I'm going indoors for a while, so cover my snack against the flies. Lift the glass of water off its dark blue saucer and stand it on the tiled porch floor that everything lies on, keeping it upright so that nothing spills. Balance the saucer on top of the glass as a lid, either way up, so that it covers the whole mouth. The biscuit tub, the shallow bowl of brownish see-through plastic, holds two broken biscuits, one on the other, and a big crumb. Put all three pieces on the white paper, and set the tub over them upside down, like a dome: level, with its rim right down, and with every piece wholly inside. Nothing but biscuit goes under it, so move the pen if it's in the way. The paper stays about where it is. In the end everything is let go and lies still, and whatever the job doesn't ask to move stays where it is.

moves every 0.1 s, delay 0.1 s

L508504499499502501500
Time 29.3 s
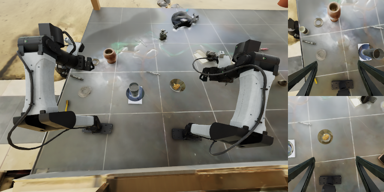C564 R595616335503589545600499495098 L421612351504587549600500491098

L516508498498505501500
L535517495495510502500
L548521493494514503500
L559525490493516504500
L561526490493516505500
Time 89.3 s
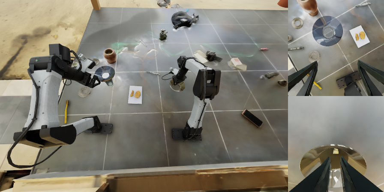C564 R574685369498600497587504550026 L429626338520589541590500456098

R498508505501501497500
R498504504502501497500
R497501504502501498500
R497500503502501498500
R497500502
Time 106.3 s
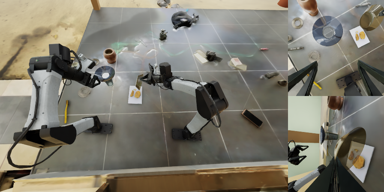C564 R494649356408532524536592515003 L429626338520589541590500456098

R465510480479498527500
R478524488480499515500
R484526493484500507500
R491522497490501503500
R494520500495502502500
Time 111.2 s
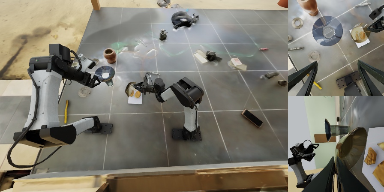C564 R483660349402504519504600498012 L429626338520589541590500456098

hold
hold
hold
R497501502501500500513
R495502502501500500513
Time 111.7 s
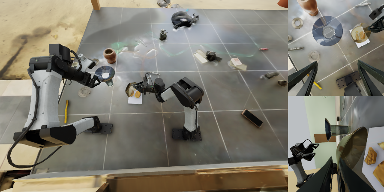C564 R483660349402504519504600499019 L429626338520589541590500456098

R495500503501500497521
R496498504501500493515
R495493505502500489521
R493485506504500488514
R491486506508499484520
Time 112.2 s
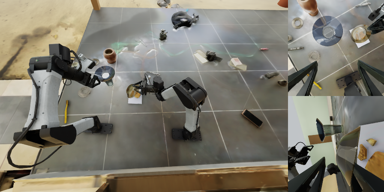C564 R483664349403519517517598491053 L429626338520589541590500456098

R490493504511498479514
R492501501517495476519
R493504500522492475512
R498507497527487476516
R501508495532484477510
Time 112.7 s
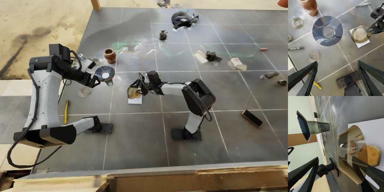C564 R483668346414550512550586496083 L429626338520589541590500456098

R505506494534481481510
R507505495533480484506
R509503498527483490500
R510505498520487493500
R512509496513491495500
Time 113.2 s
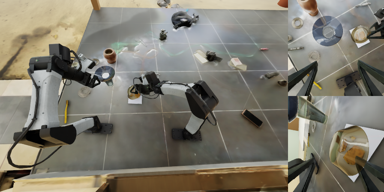C564 R486671342424564513564568535096 L429626338520589541590500456098

R515514495508495496500
R515514495504497497500
R515512498503499498500
R513509500
R512508499
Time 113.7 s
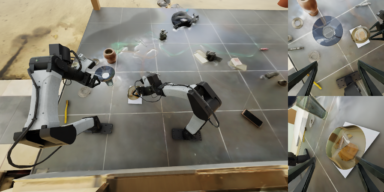C564 R491673340426566514563562546096 L429626338520589541590500456098

R512506498
R514504498
R516500497500500501500
R519497496
R520490494500499501500
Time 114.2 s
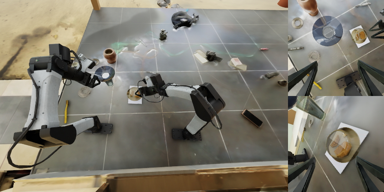C564 R496673340426565516564561547096 L429626338520589541590500456098

R520485493
R518480492
R515479492
R511484493498498501500
R508488494497498500500
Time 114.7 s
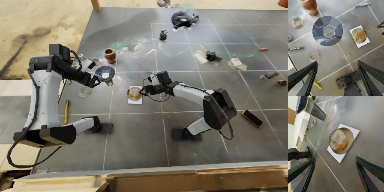C564 R504664338426565516564561547096 L429626338520589541590500456098

R503493498
R499493502
R496493505501499503500
R497494505
R497494504
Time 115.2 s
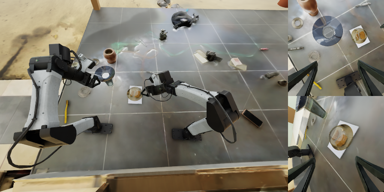C564 R506663336427567513565561546096 L429626338520589541590500456098

R497495504
R496495504
R497497503
R498499502
R500502501
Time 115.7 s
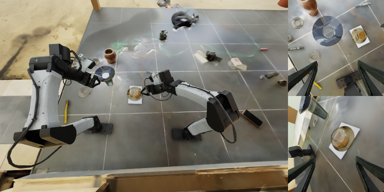C564 R505662337425565514563562547096 L429626338520589541590500456098

R500502501
R500503501
R500503500
R500503500
R500503500
R500503500
R500503500
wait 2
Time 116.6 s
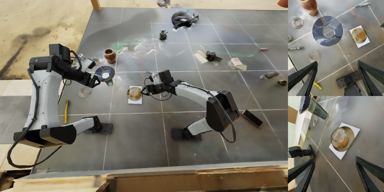C564 R505662337425565513563562547096 L429626338520589541590500456098

hold
hold
hold
hold
hold
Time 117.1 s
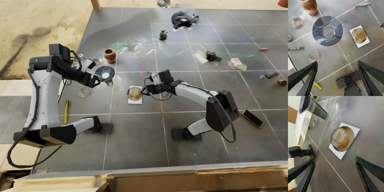C564 R505662337425565513563562546096 L429626338520589541590500456098

hold
hold
hold
hold
hold
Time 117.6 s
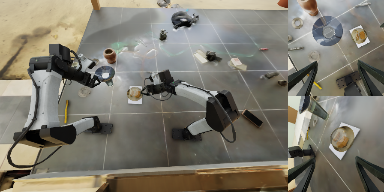C564 R505662337425565513563562546096 L429626338520589541590500456098

hold
hold
hold
hold
hold
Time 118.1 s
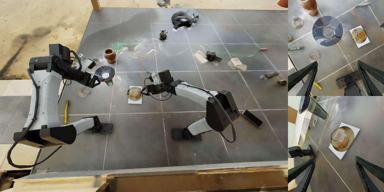C564 R505662337425565513563562546096 L429626338520589541590500456098

done
